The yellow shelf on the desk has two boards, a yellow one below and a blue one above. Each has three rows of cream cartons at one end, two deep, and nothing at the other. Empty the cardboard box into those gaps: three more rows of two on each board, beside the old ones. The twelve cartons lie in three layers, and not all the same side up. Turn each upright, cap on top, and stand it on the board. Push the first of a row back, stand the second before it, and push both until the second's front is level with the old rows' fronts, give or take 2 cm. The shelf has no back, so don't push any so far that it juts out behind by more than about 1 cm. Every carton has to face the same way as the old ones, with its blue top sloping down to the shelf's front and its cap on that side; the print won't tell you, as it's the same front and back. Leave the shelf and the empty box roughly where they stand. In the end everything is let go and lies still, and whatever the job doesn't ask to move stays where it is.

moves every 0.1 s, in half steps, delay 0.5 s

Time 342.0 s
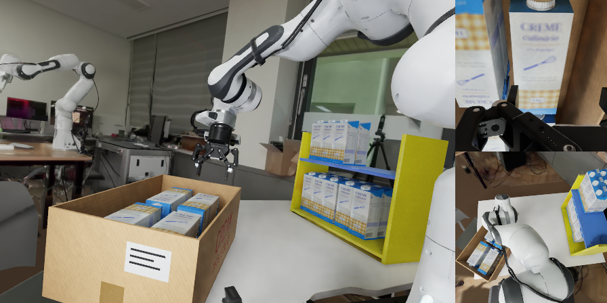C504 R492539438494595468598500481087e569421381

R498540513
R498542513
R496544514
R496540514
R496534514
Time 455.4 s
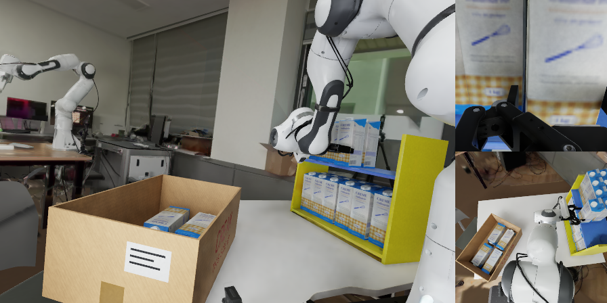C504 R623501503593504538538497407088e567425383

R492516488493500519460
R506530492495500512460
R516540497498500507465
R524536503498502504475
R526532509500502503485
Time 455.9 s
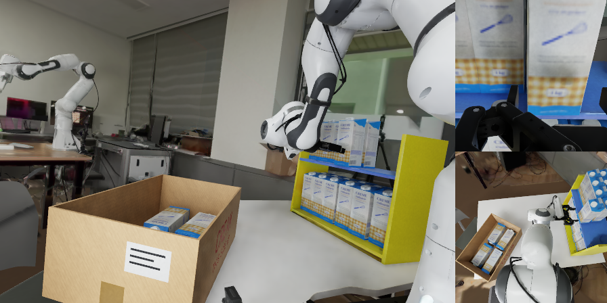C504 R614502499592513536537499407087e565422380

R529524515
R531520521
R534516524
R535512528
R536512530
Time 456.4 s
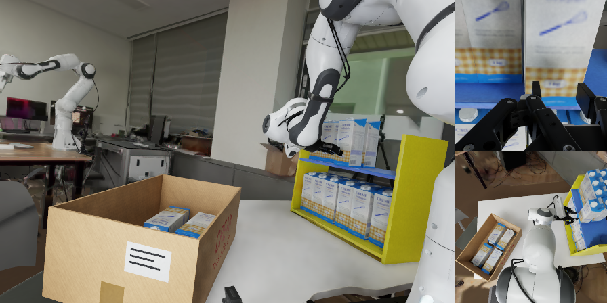C504 R615505498591521536537499407042e567420379

R537510531
R543510534
R554510538500498494500
R565510542500498494500
R572510543502498493500
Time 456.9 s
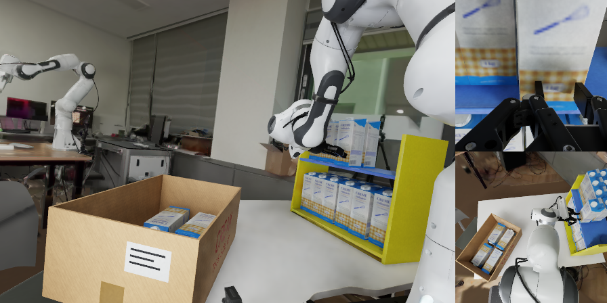C504 R620506499591523535536500407039e569420380

R560510538502500493500
R558508537501500492500
R560508536501500492500
R563508536501500492500
R560508533502500493500
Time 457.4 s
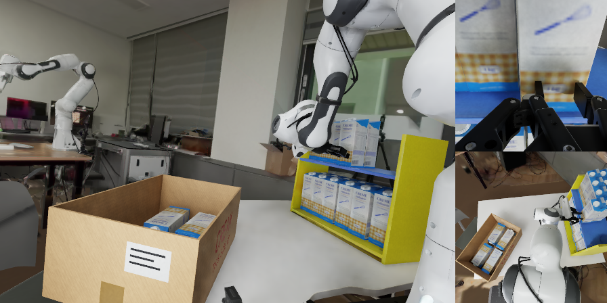C504 R624507501590524535536500407039e570421381

R559510531500500494500
R557510530500500494500
R557510530499500493500
R557510530501500492500
R559510531501500492500
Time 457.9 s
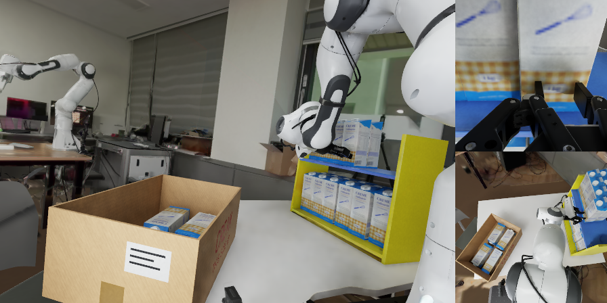C504 R628507504590524536536500407039e572423382

R553510528501500492500
R549510526502500493500
R544510523500500494500
R542510521500500494500
R540510521500500494500
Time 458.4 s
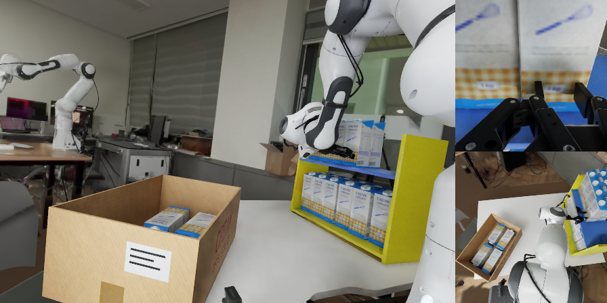C504 R631506505590524536537500407040e573423383

R540510521500500494500
R540510521500500494500
R538510520500500494500
R538510520500500494500
R520506514500500494500
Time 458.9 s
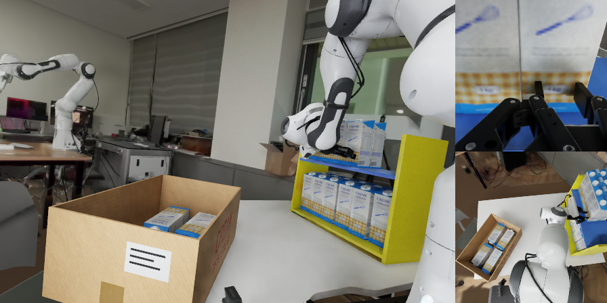C504 R632506506590524536537500407040e573424384

R502502506500500494500
R475494495500500494500
R450486485502500493500
R442484479502500493500
R427480465500502494500
R424478455500502497500
R419476449499502498500
R441480453
R441486450497498505500
R439494447494494511500
R428498444492490515500
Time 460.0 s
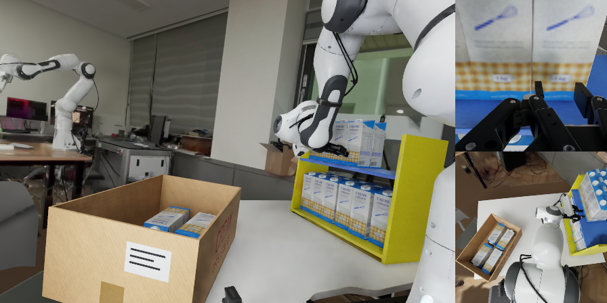C504 R623505505590523538539500408040e570423382

R444498453492490512500
R441500453489488515540
R437506451489484518540
R426510448487482522540
R419510443486480523536
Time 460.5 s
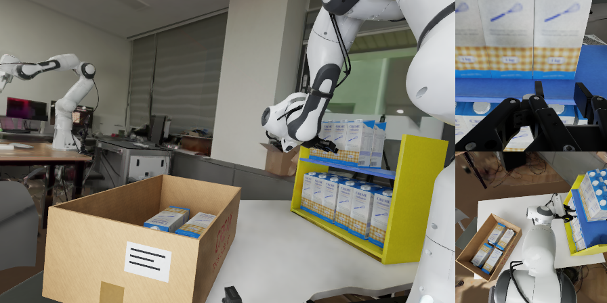C504 R609503500588527540541500409040e567417376

R418510442483480523526
R418510442483480523517
R418512442481480521507
R419514443483480520500
R419516443483480520500
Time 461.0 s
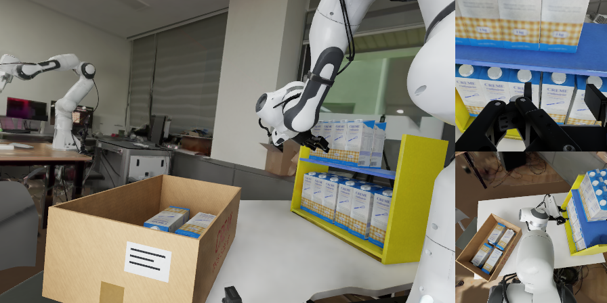C504 R595504493579540546550500413066e568410368

R420518445480480520500
R420520445479480518500
R422520446479480518500
R448514458486486512500
R449516459485486510500
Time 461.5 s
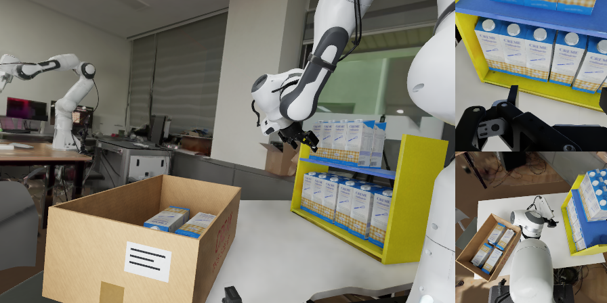C504 R577506485565557551562501421087e570404359

R444520456482486513500
R430524452479482515500
R449518462485486510500
R448518461484486509500
R442522458482484510500
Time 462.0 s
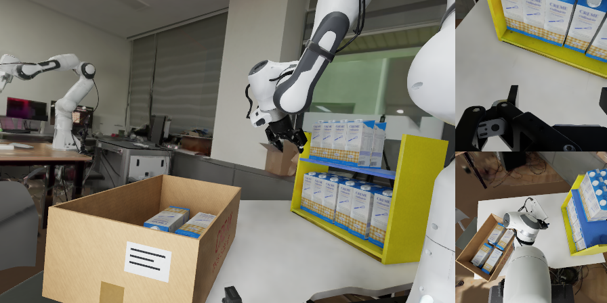C504 R562509477550570552571501430087e571401353

R430528452476482512500
R450522461482486507500
R449524462482486507500
R443528459481484509500
R430532452476482512500
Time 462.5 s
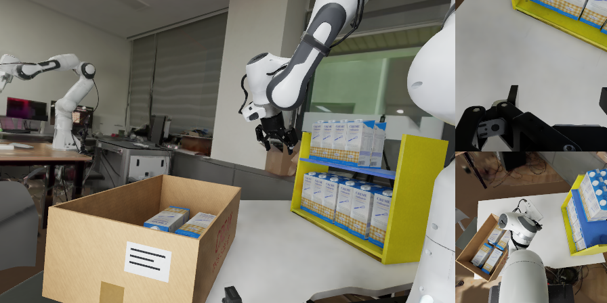C504 R549512471538579549578501437087e571400350

R449526462481486509500
R446528462480486507500
R440534462480484507500
R428540457475482508500
R443538465480486507500
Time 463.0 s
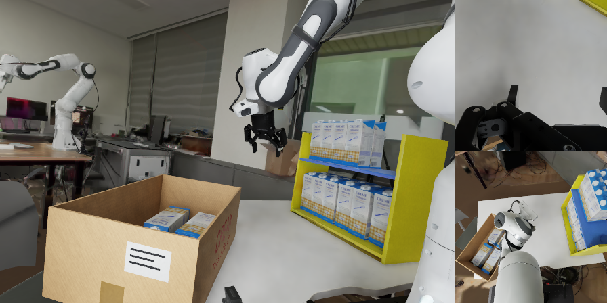C504 R537515465526587542584501446087e570400349

R440542467478486506500
R436546468477484507500
R422550465474482507500
R437544476477486504500
R435546477476486502500
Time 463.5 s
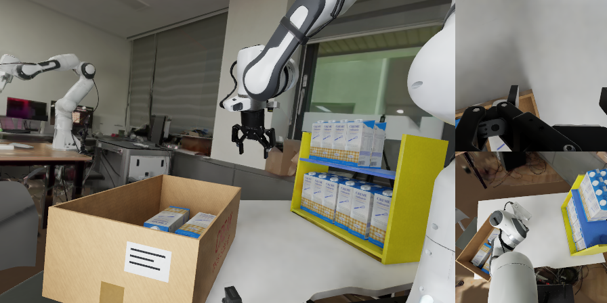C504 R524518458516593534589502455087e568400349

R434550473473484502500
R425552465469482503500
R440546473474486501500
R441554474474486501500
R442564473473486499500
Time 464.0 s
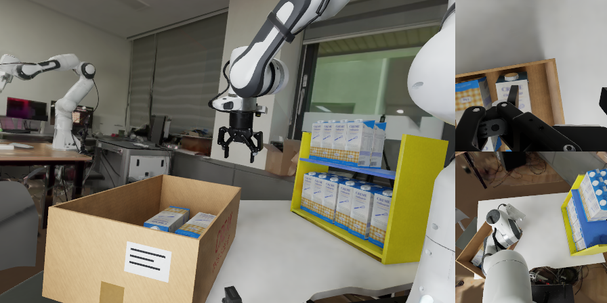C504 R512523451507597525593503464087e566401351

R434574467470484499500
R449564475476488500500
R456576480477490498500
R466588482480492499500
R466600479480492499500
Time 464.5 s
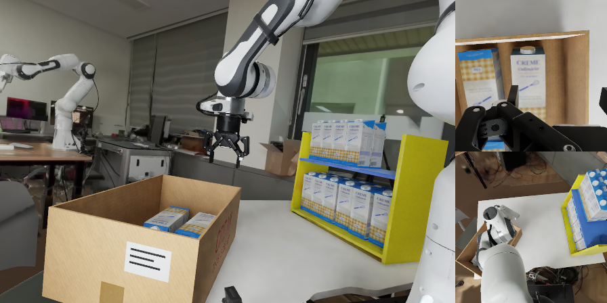C504 R500528445501599514596503473087e563404356

R472586482483494499500
R474592488486496499500
R478596493489496499500
R479602494492496499500
R485592497493498498500
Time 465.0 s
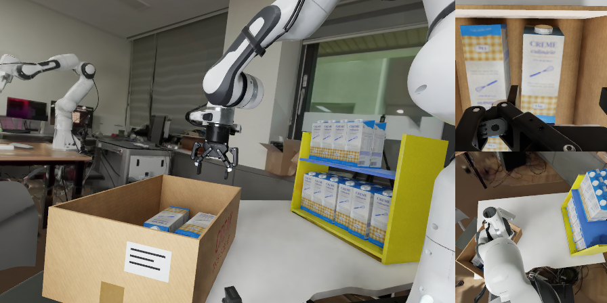C504 R493539441499600504598502480087e560410364

R490586501
R495578504
R498570507
R500564506
R501556504
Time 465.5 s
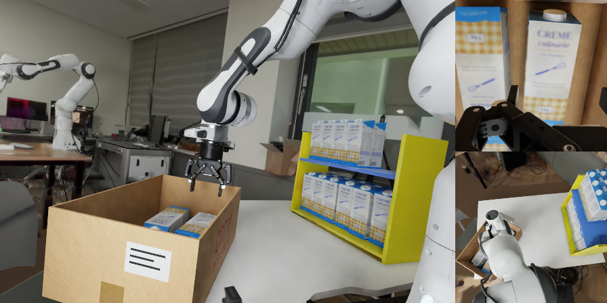C504 R489553438498600498598502482087e556416371

R500550503
R500546503
R500546503
R500546503
R501546502
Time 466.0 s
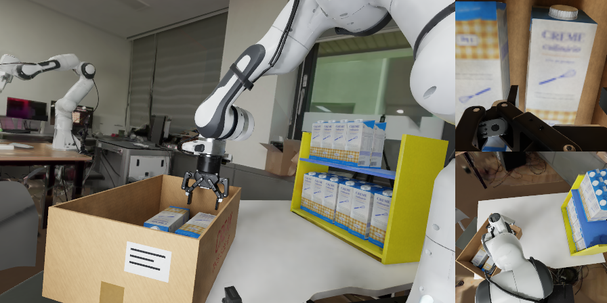C504 R488562438497600497598502482087e554422376

R501540502
R501534502
R501528502
R501526502
R501522502
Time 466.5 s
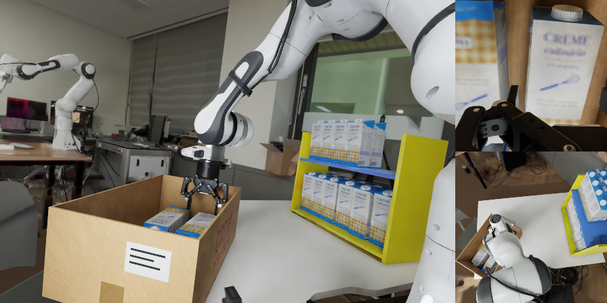C504 R488566438497600496599502483087e553424377

R500516500
R500508500
hold
R503496500
R504496499
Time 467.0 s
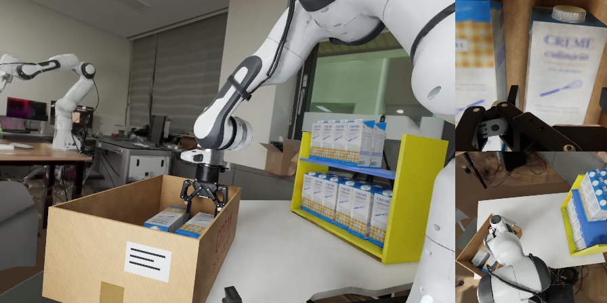C504 R489569438498600497599501483087e552426379

R505496496
R505496496
R505496496
R503496497
R502496499
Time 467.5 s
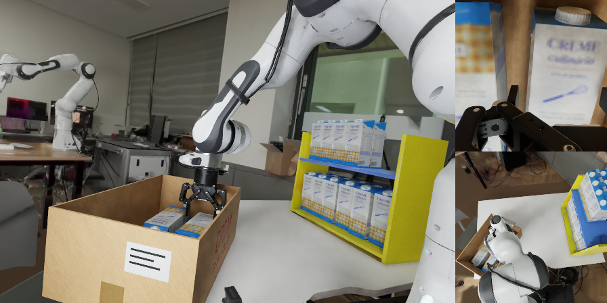C504 R488572438499600497598500483087e551428380

R502496499
R502496499
R502496499
R502496499
R502496499
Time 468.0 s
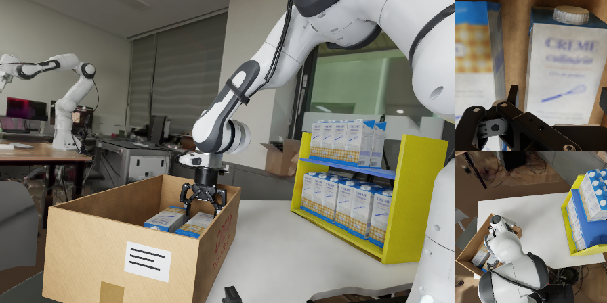C504 R488572438500600496598500483087e551428380

R502496499
R502496499
R500498497
hold
R502500496
R502500496
R507500496500506500500
R511498498500514500500
R511498498500514500500
R510496499501510502500
R506498500500506503500
hold
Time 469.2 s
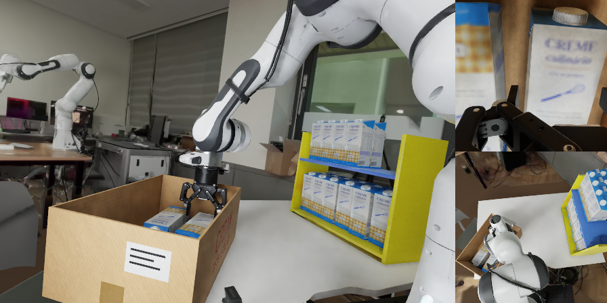C504 R488571438500600496598500482087e551428379

hold
hold
hold
hold
hold
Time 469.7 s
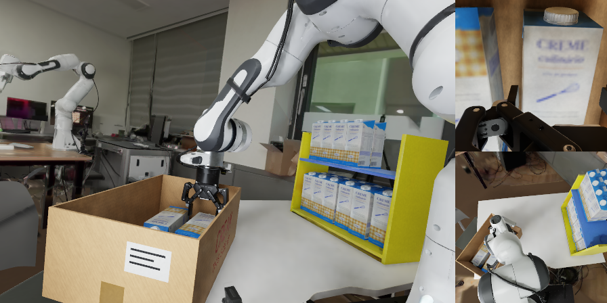C504 R490571438500600496598499478087e551427379

hold
hold
hold
hold
hold
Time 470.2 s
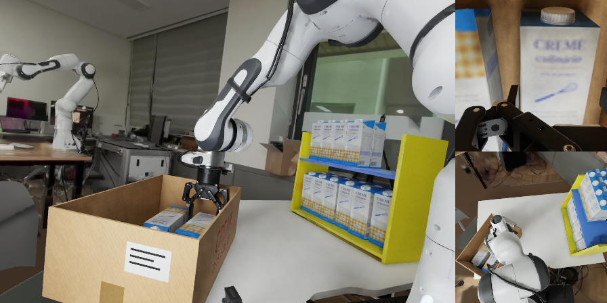C504 R490571438500600496597499476087e552427379

R496510495
R494522490
R491538484
R490554482
R486568481
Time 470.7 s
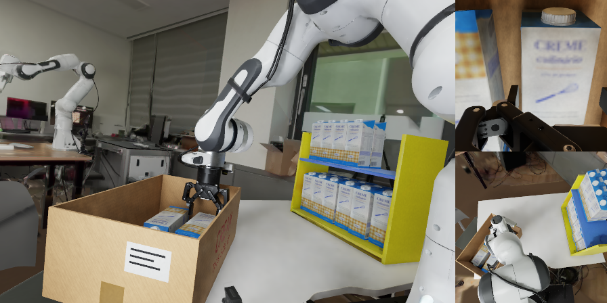C504 R490571438499600496597500476087e552427379

R487576482
R487576485
R487572488
R489552496
R490536504
R491522511505502496460
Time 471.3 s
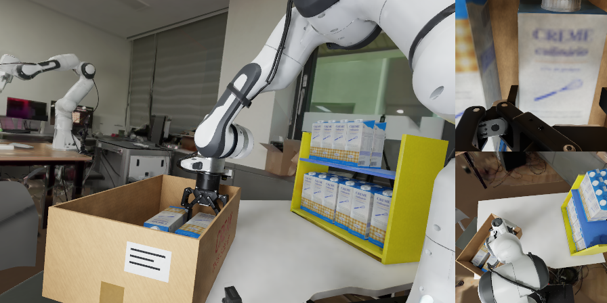C504 R490576435498600496597501477087e551428380

R492516512505502496460
R492516512505502496460
R501520507500502494460
R502522506499500496460
R501522504499500496460
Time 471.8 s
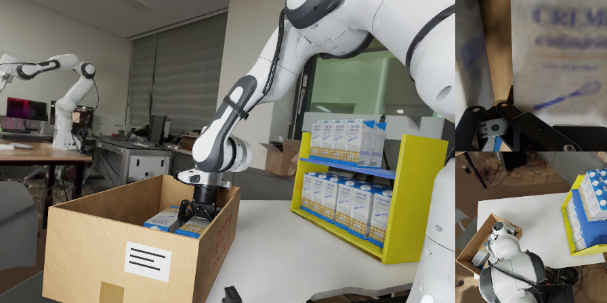C504 R489584431498600495597501477086e548433382

R501522504499500496460
R502522506499500496460
R501522504
R501522504
R501522504
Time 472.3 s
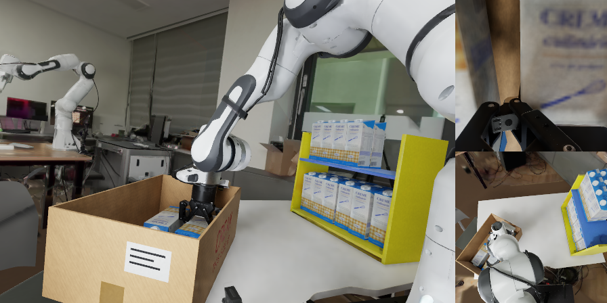C504 R488583432498600497597501476070e547433381

R501522504
R504490507
R506458510
R506422510
R506388510
R505356509
R500332506
R500358497
R504356489
R507356486
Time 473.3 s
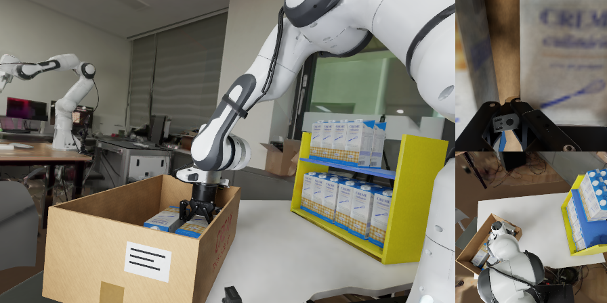C504 R489582432499600496597500476068e548431380

R508346488
R509336489
R509328489
R508328488
R515330490501498502490
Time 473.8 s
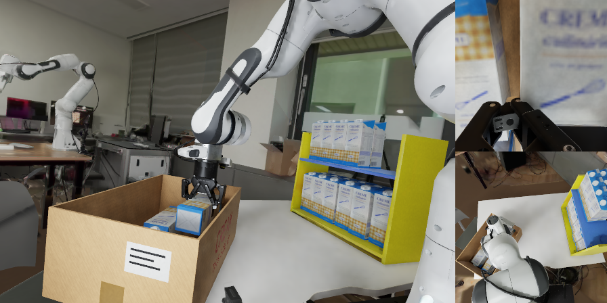C504 R488564435500600497597499475068e552422374

R522332492506500500490
R548342503514504498490
R573350511523510496490
R592378515528514492490
R607402516531518489490
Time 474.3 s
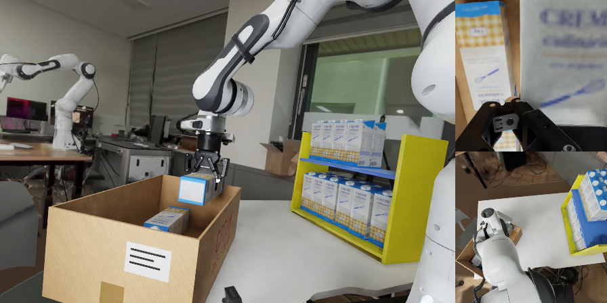C504 R488543435500600496597499475068e557412366

R608422521534518487490
R603432524535518488490
R599436528538518489490
R596434531539518490490
R594432532538518489490
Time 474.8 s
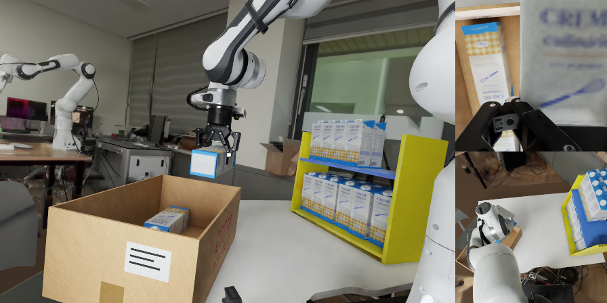C504 R496523438502600505595499470068e563403354

R595428534539518487490
R593428534539518487490
R594426535539518487490
R595426537538518486490
R594426538538518486490
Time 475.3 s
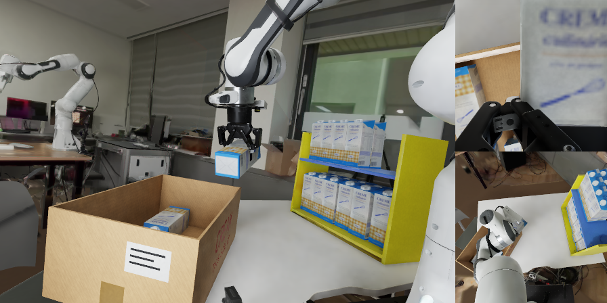C504 R515519443514597522591497458068e567399345

R594426538537518484490
R595424539537518481490
R595424539535518480490
R599420538536518477490
R602418539536518477490
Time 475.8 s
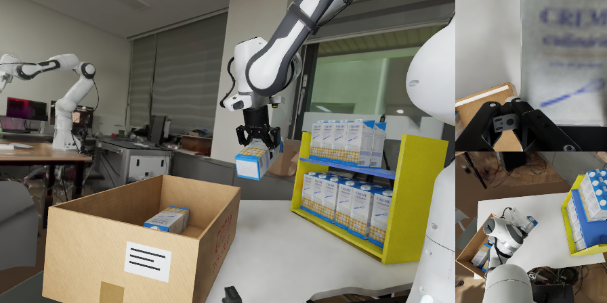C504 R532515448527589536585496447068e571397341

R601416540534518476490
R603414540535520473490
R603414540535520473490
R599416541535520473490
R599418544533518471490
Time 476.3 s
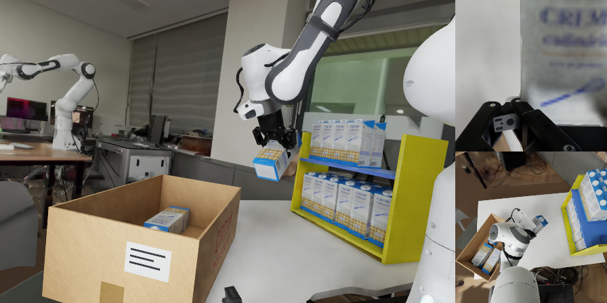C504 R548513454540579547578497437068e573396340

R600420546532520470490
R597424548531520468490
R597422551531520468490
R597422557529520467490
R594420559529518467490
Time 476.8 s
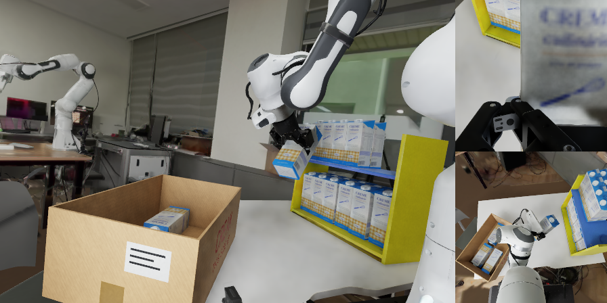C504 R566508459556564552570498428068e574396340

R595418561529518467490
R595418561528520465490
R594418559528520465490
R594418559527520464490
R592418558525520462490
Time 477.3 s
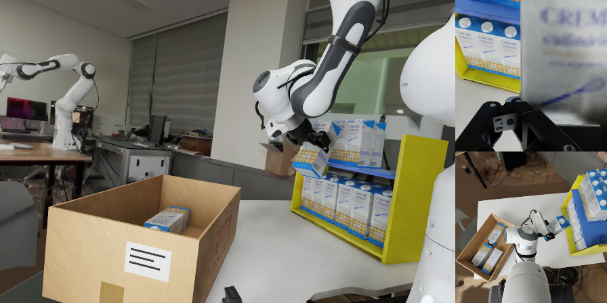C504 R583504463571547552560497420068e574398345

R587418554524518463490
R566424549522514470490
R555426545519512473490
R547426539517512474490
R544424536516510476490
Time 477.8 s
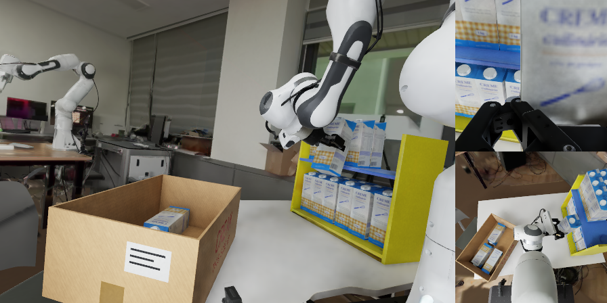C504 R601500469584528547550497413068e573401354

R539426533514510477490
R535428531516508478490
R531428526514508480490
R528430526513506481490
R527430525513506481490
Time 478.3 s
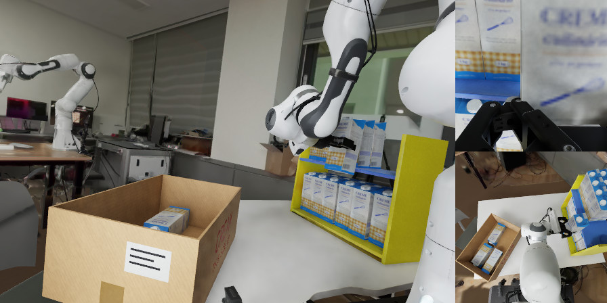C504 R612498474590515542543496410068e573405362

R527428525513506481490
R524428522514508483490
R520430520513506484490
R513432518511504485490
R509434516509504487490
